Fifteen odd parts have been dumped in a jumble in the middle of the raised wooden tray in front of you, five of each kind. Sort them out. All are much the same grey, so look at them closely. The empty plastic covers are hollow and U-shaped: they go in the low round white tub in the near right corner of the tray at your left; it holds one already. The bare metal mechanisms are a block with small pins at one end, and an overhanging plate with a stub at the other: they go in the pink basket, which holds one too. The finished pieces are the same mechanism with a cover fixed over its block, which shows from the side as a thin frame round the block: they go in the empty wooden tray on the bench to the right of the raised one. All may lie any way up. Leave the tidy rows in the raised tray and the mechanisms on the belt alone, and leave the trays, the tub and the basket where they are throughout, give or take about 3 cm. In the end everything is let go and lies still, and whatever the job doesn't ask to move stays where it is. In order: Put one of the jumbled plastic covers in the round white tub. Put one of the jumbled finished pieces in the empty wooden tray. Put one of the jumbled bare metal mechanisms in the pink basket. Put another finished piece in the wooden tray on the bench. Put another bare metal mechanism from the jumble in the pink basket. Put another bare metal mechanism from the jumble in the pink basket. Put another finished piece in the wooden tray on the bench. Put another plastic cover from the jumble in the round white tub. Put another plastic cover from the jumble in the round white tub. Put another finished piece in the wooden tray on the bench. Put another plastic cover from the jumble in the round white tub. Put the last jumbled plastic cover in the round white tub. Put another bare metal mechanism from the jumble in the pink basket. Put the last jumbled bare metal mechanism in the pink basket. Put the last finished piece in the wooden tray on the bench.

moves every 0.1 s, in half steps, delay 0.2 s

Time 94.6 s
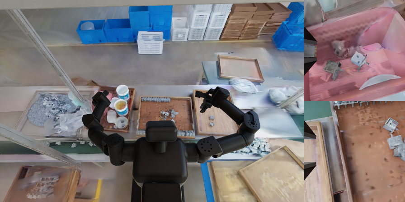C556 R603766404475596489523517596039e635696329 L362796435459588524576547456021e404723348

L500522498500496500490
L495524497500496502490
L499530496498496500490
L500526498498496500490
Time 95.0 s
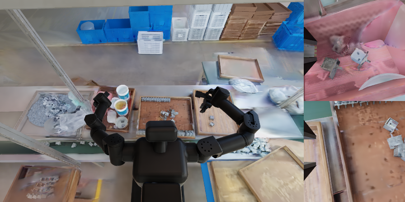C556 R603766404475596489523517596039e635696329 L362801434457588522577548458021e408725350

L498520500
L498516502
L498510502500500500514
L498504500500500500510
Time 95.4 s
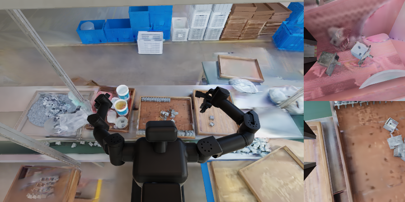C556 R603766404475596489523517596039e635696329 L362806434457588521578548459021e411727352

L498498500500500502507
hold
L508470497
L515442492
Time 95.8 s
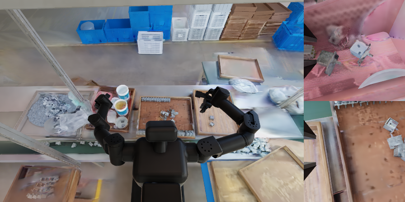C556 R603766404475596489523517596039e635696329 L362807434457588521578548459030e410727352

L512438498
L506448501
L484426504496516499508
L467402509490530499508
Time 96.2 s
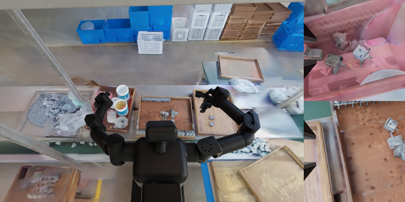C556 R603766404475596489523517596039e635696329 L364797432457588520578547459030e404723348

L449388507488534504505
L457390508486536502500
L454390507486534502500
L455390509488534502500
